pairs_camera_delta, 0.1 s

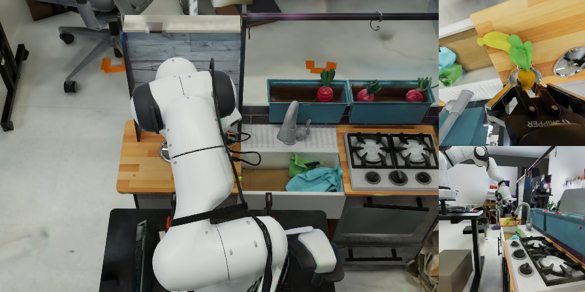R -7 -7 1838, 8 30 95, -97 -18 14, 27. Camera 1508, 0 -60 -80

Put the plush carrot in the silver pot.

position x=+0 y=+0 z=-3 rotation rx=-0.3 ry=-0.2 rz=-0.1 grip=-27
